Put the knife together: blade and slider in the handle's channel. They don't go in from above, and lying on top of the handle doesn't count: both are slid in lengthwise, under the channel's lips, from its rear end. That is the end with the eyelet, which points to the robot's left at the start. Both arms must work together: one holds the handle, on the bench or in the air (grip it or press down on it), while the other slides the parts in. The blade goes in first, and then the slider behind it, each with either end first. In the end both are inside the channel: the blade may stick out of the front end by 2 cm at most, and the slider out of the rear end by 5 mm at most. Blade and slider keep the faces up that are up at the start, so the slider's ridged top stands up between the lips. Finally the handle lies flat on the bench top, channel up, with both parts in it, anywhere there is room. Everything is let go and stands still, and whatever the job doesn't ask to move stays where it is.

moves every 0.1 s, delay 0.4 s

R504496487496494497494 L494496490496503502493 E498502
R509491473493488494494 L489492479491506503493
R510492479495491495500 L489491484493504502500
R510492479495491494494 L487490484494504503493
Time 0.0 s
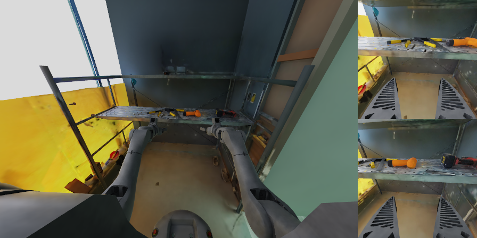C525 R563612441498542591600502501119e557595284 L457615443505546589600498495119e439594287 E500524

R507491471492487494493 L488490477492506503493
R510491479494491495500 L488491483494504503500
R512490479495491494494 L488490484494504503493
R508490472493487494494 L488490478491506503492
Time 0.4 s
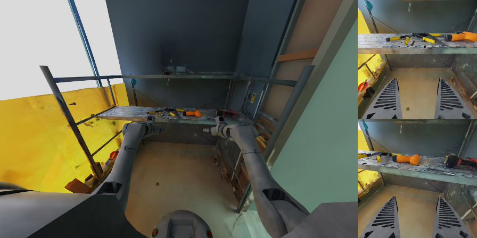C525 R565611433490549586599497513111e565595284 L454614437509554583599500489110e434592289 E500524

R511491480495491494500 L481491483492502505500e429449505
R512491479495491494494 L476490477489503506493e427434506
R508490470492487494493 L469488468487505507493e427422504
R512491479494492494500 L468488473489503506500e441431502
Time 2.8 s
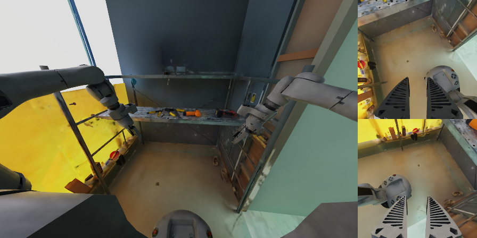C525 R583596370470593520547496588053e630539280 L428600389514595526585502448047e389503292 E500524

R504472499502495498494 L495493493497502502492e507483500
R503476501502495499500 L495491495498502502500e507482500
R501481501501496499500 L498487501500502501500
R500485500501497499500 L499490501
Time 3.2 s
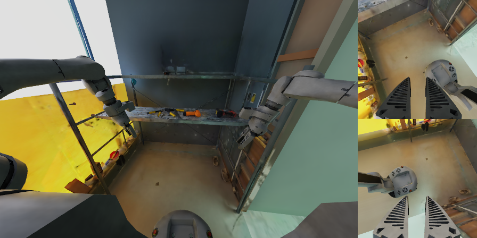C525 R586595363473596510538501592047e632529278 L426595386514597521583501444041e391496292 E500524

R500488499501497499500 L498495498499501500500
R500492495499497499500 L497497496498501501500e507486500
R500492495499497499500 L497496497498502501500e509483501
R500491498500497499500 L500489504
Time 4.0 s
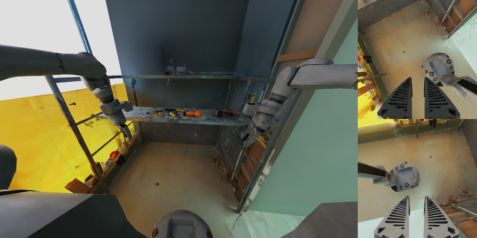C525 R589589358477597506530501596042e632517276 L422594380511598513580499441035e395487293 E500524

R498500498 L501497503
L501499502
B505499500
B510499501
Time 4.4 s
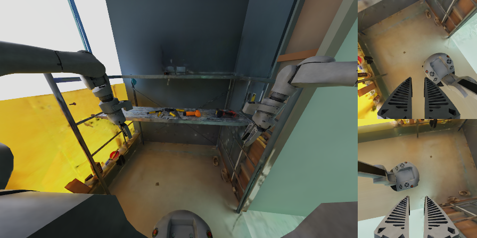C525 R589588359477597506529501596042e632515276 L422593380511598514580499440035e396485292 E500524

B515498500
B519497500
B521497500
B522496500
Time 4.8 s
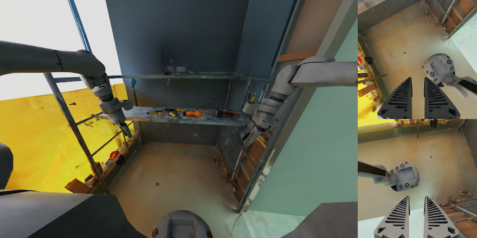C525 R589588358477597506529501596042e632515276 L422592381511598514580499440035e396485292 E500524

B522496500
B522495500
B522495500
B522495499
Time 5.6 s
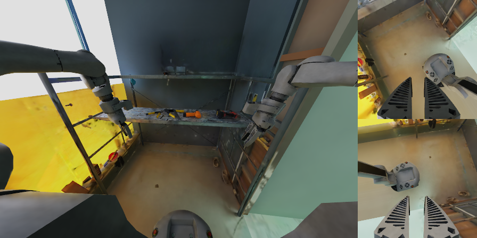C525 R589585358477597506529501596042e633513275 L423590381511598515580499440035e397483292 E500524

B522496500
B522496500
B522496499
B522495500
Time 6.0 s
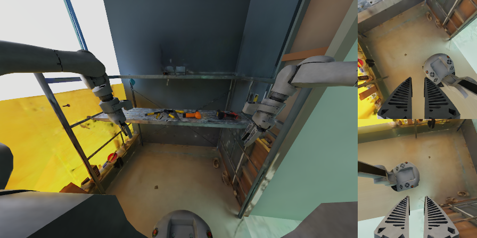C525 R591585358477597506530501595042e634512275 L425590382512598514579499439035e398483294 E500524

B522495500
B522495500
B522495500
B522495500
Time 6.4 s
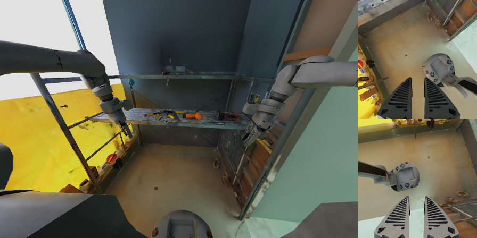C525 R586588365476597505525501597042e632516284 L419593382511598515582499443035e396486292 E500524

B522495499
B522495499
B522495500
B522495500
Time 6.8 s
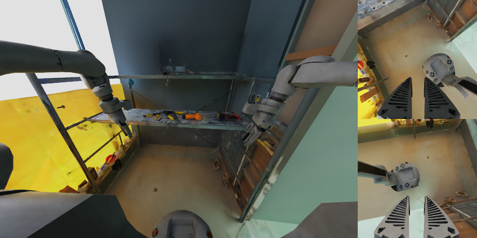C525 R587586362477597506528501596042e630513280 L420590385511598515580499440035e394483296 E500524

B522495500
B522495500
B522496500
B522496500
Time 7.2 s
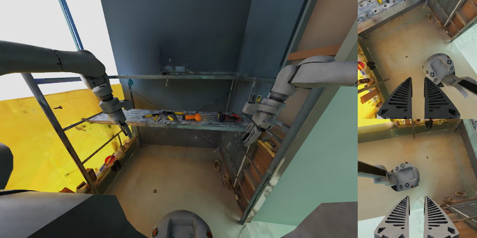C525 R586591360477597506528501596042e629519278 L419596382511598515580499440035e393489293 E500524

B522496500
B522495500
B522495500
B522495499
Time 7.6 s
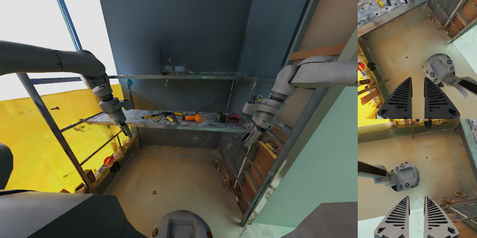C525 R590591363477597506528501596042e633519280 L424596385511598515580499440035e398489296 E500524

B522495499
B522495500
B522495500
B522495500
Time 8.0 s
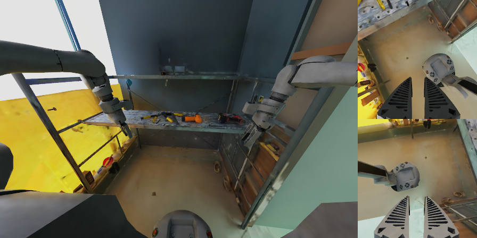C526 R591589359476597506527501596042e635516277 L424594380511598515581499441035e399487290 E500524

B522495500
B522495500
B522495500
B522495499
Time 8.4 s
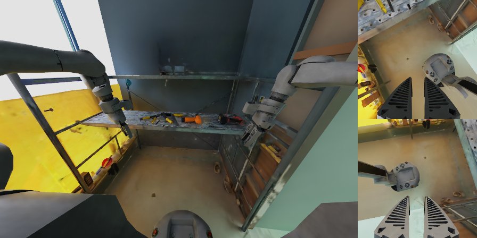C524 R591587361477597506529501596042e634514278 L425592384512598514580499440035e398485296 E500524

B522495499
B522496500
B522496500
B522496500
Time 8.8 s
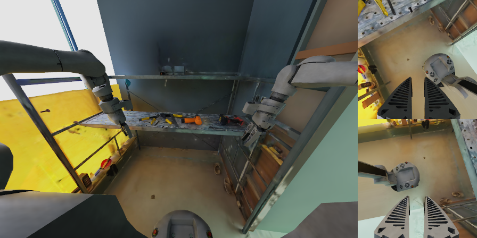C525 R590587362477597506528501596042e633515279 L423592384511598515580499440035e397485294 E500524

B522495500
B522495500
B522495500
B522495499
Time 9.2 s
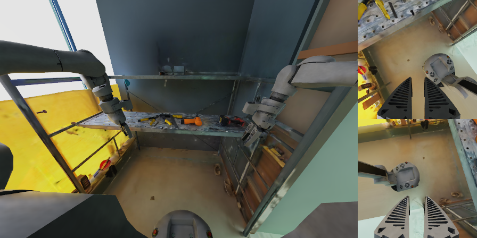C525 R591587359477597506528501596042e635514277 L425592381511598515580499440035e399485292 E500524

B522495499
B522495500
B522495500
B522495500
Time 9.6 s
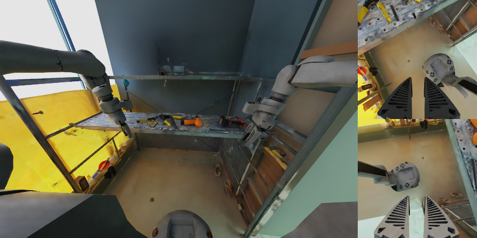C525 R587587360477597506528501596042e631514278 L421592382511598515580499440035e395485293 E500524

B522495500
B522495499
B522495500
B522496500
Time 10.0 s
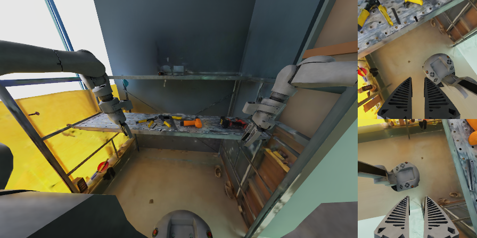C524 R590588363477597506528501596042e634515281 L424593385511598515580499440035e398486296 E500524

B522496499
B522496499
B522495500
B522495499
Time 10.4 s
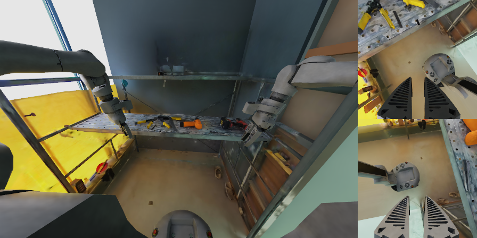C525 R587586364477597506528501596042e631513282 L421590386511598515580499440035e395483297 E500524

B522495499
B522495500
B522495500
B522495500
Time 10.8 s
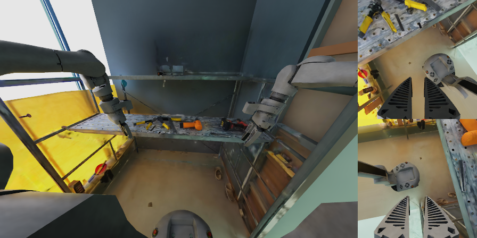C525 R584588361477597506528501596042e627515278 L417593383511598515580499440035e391486294 E500524

B522495499
B522495499
B522495500
B522495500
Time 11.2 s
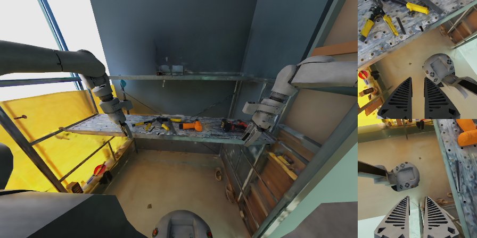C525 R589583360477597506529501596042e633511278 L423588383512598515580499440035e397481294 E500524

B522495500
B522495500
B522496499
B522496499
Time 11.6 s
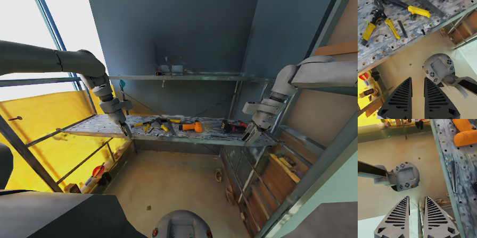C525 R586586360477597506529501596042e630513277 L420591383512598514580499440035e394484294 E500524

B522496500
B522495500
B522495499
B522495499
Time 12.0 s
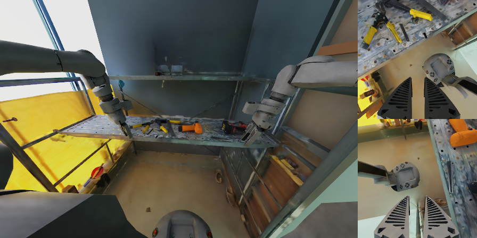C525 R587582357477597506528501596042e630509274 L420587379511598515580499440035e394480290 E500524

B522495500
B522495500
B522495499
B522495499
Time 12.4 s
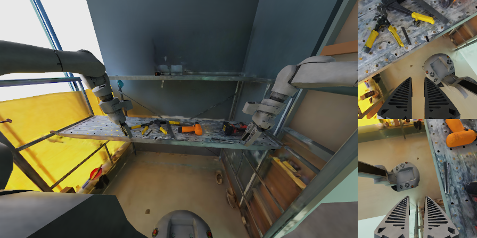C525 R588585361477597506528501596042e632513278 L422590383511598515580499440035e396483294 E500524

B522495500
B522495500
B522495500
B522495499
